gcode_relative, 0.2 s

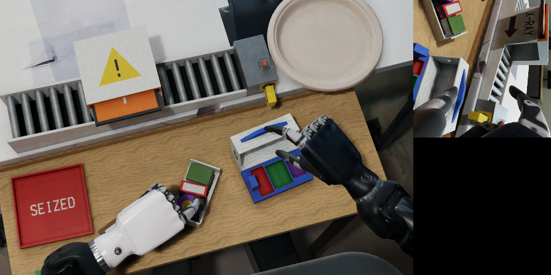R 437 -94 79, 48 74 -47, 42 28 86, 58, tips -17 73 179, -18 148 188, -23 86 125, -40 84 125, -57 84 117. L 371 83 32, 40 -43 -81, 4 -87 49, 68, tips 21 80 170, 21 166 174, 26 105 118, 46 107 114, 62 108 107. Camera 123 74 1121, 31 -5 -95, -17 -99 0

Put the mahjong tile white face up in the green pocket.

T1 G91 G1 X0.0 Y0.0 Z0.0 A0.0 B0.0 C0.0 S55.9
T2 G91 G1 X4.9 Y-7.0 Z-6.3 A4.5 B-4.6 C-5.0 S65.3
